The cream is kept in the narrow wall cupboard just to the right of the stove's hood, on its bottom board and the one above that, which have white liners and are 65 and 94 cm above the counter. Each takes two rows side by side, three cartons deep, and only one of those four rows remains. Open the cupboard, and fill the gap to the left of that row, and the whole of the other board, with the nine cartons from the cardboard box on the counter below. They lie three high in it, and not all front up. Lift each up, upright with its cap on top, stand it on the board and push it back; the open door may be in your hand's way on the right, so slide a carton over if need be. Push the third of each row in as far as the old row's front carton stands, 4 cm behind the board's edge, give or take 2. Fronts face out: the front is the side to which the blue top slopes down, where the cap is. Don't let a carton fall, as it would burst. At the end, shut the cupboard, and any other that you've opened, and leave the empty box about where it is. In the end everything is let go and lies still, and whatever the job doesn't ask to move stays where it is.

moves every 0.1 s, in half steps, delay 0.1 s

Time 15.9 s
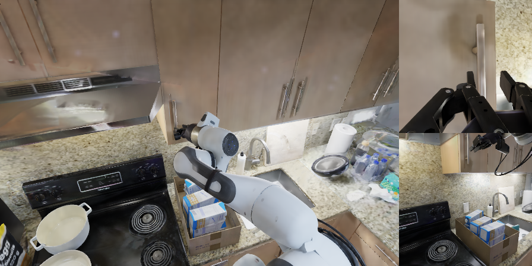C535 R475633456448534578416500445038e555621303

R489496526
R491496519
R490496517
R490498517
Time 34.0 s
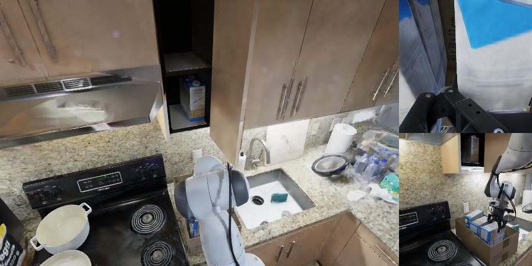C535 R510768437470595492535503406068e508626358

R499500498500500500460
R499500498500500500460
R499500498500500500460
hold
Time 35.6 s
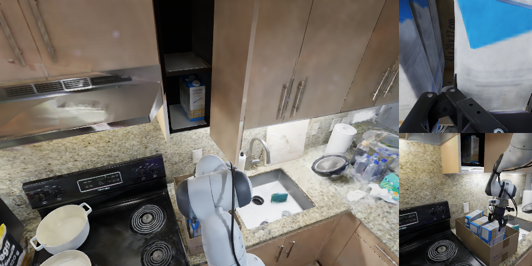C535 R512765436472596491536501407066e510624356

R488468501503504503490
R489478499
R494490500
hold
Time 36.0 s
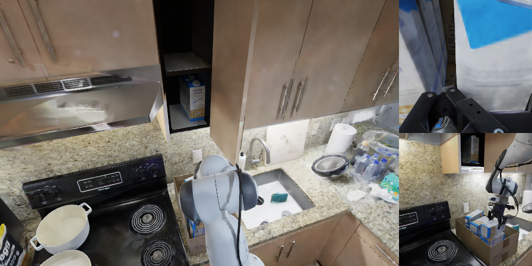C535 R510760436470595492534503406066e512622353

R501504502
R504506505
R504506505
R504504507
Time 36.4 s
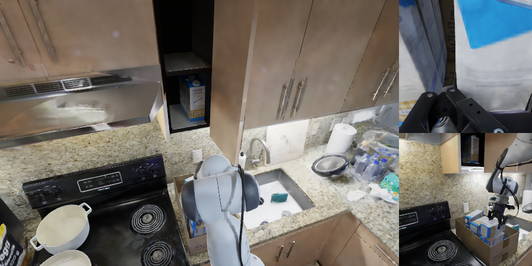C535 R510760436469595492534503406066e513622353

R504504507
R483494492486500502490
R463484479472500506490
R442472464458500507490
R430464459455502508490
R441470469462502504490
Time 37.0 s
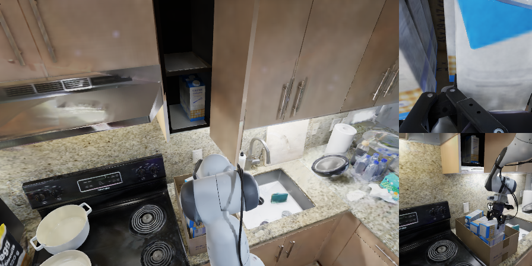C535 R503757431466591478534490406066e512622353

R441470467463502502490
R441470458461502501490
R437466453459502501490
R432464448460504499490
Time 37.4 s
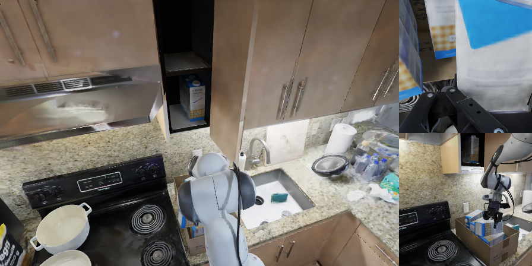C535 R494752425464586464533475409066e511623354

R429462447462504496490
R426460444461504494490
R442468454467502495490
R435454439464506489490
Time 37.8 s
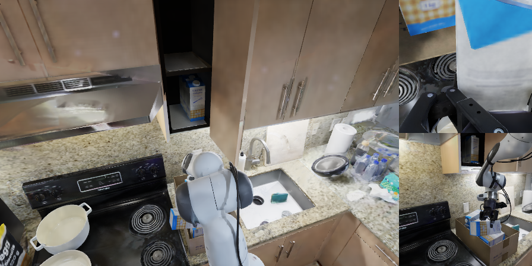C535 R484747418465580452530461413066e509623354

R427438423457512487490
R424440415453518480490
R424446413454522476490
R434462427457524471490
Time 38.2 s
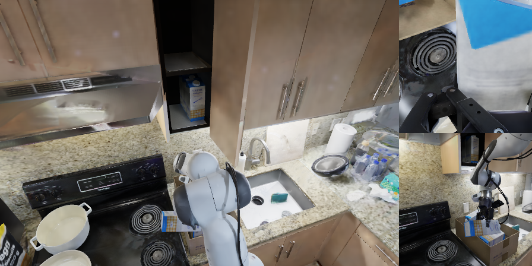C535 R475741408468574440518443420066e508623353

R444476439460526468490
R452488453463526463490
R453494465464524460490
R453502474465524458490
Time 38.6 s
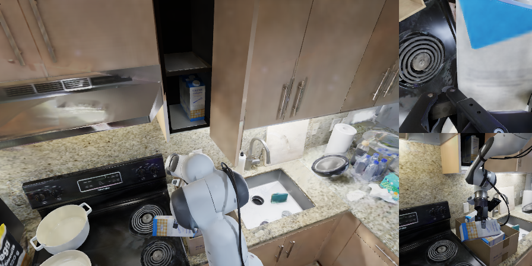C535 R468739401473570434496430428066e505624352

R455508479465522456490
R454512484467522455490
R454512486466522453490
R453514488466522453490
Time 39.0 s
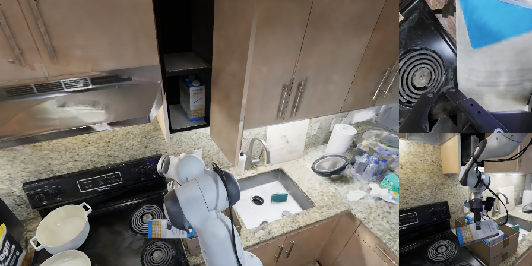C535 R464741400481568429471427438066e499627354

R453512488466520453490
R453514488466520453490
R454516486466520453490
R454516486466520451490
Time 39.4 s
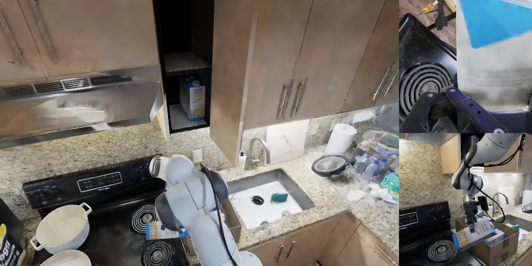C535 R459743400489564424448431449066e492632358

R456516485466520451490
R456516485466520451490
R458518485465520449490
R458518485465520449490
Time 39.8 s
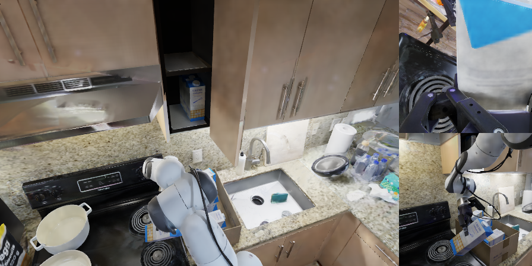C535 R455745400496559419428443462066e485639362

R460518482465520449490
R462520484463520450490
R464520483463520450490
R467520484461518451490
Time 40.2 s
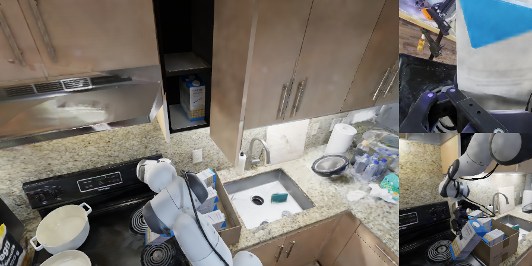C535 R450748399502552414412461474066e479647366

R467522484461518451490
R467526486459520451490
R469530486459520451490
R472550487460518453490
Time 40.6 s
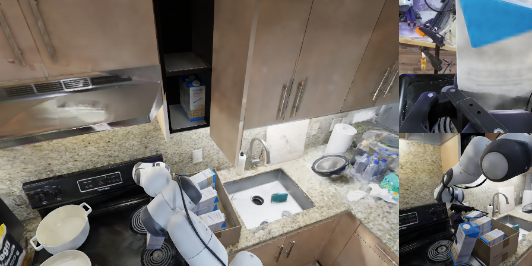C535 R445752399506542409403482485066e475658371

R475564486461516457490
R482554486464512468490
R489552484470508481490
R493544483473506491490
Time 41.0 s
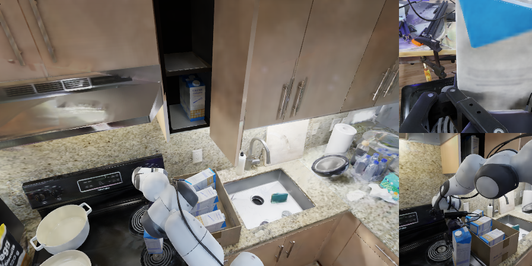C535 R443761399507535407400499492066e473669376

R495536483474506497490
R495530481475506499490
R496526478477506498490
R498520478477506500490
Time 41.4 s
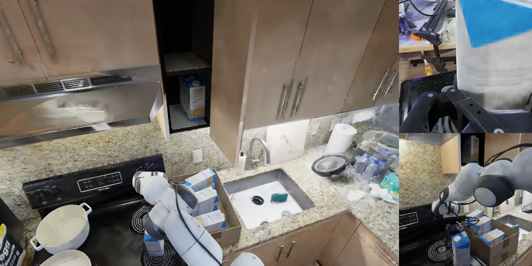C535 R443767400508534406400501492066e473675378

R497518476477506500490
R495518476477506500490
R495516476478506502490
R495518476478508502490
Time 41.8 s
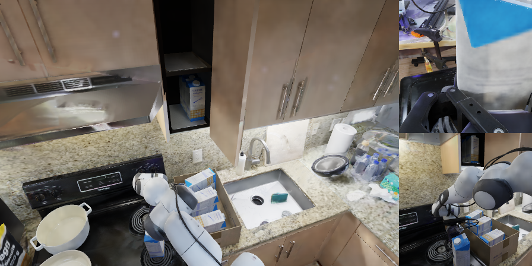C535 R443769400509533406400502491066e473678379

R497518476478508502490
R497516474478508502490
R497516474478508502490
R497516474480506502490
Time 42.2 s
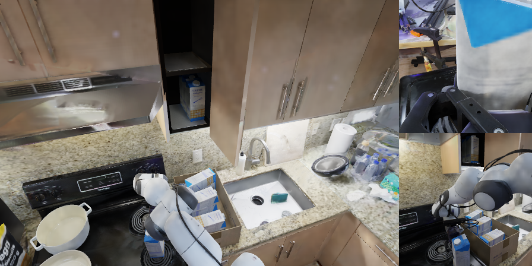C535 R443770400508533406400502492066e473679379

R497516474480506502490
R497516474480506502490
R497516474480506502490
R499516475482506501490
R501514481485504500490
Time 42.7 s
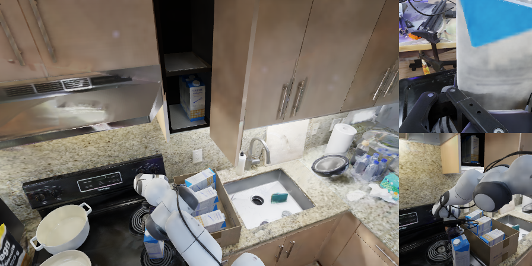C535 R442770398506528404400500494066e474680380

R503514487492502500490
R502512491
R502512491
R502512491
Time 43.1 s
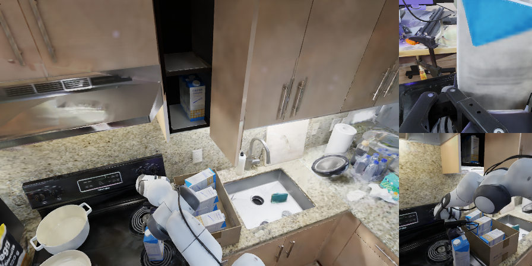C535 R442770398505524403400500495066e474682382

R502512493
R503512495
R501510496
R501510498
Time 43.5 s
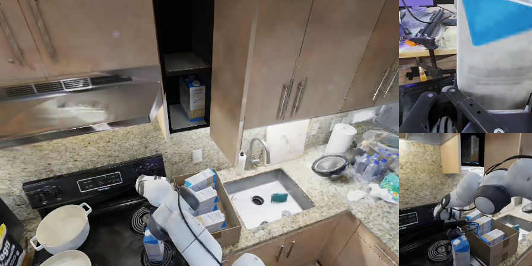C535 R442770397505524403400500495066e474683382

R501510498
R501504502502500499520
R500498508504500501520
R498486538519500501520
R497476571534500501513
